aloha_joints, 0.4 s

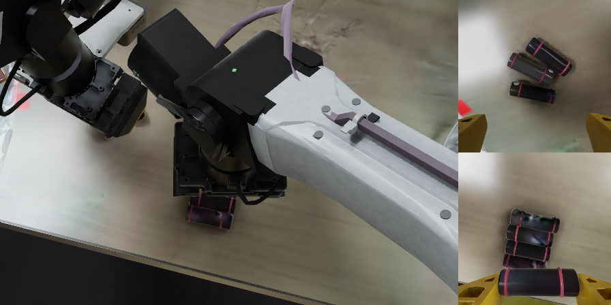R joints 55 115 93 -61 7 42, 247 29 80, 15 3 -99, 24 -97 0, 50. L joints -20 91 62 -47 -1 -2, 307 194 79, 23 -5 -97, -30 -95 -2, 75. Camera 2 0 703, 40 5 -92, 21 -98 4
[-0.349, 1.592, 1.080, -0.826, -0.019, -0.033, 0.80, 0.965, 2.013, 1.627, -1.070, 0.115, 0.725, 0.54]

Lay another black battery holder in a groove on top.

[-0.300, 1.588, 1.041, -0.777, 0.046, 0.169, 0.79, 1.011, 2.069, 1.645, -1.038, 0.190, 0.928, 0.43]
